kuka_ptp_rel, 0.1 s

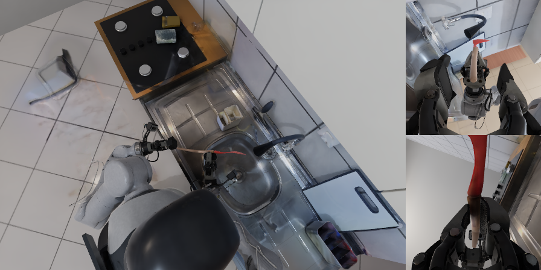R joints -22 -81 -30 -94 28 -25 -55, 301 214 190, 47 83 28, 37 11 -92, 12. L joints 133 -96 -130 -106 -44 -42 -74, 183 350 167, 90 -36 25, -30 -10 95, 55. Camera 153 25 1203, 16 26 -95, 86 -51 0

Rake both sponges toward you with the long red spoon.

R: PTP_REL {A1 -1.51, A2 -1.31, A3 1.30, A4 2.45, A5 -1.62, A6 0.34, A7 0.14}
R: GRIP(0.0)
L: PTP_REL {A1 1.17, A2 0.41, A3 1.42, A4 0.23, A5 -1.37, A6 -0.37, A7 0.61}
L: GRIP(54.6)
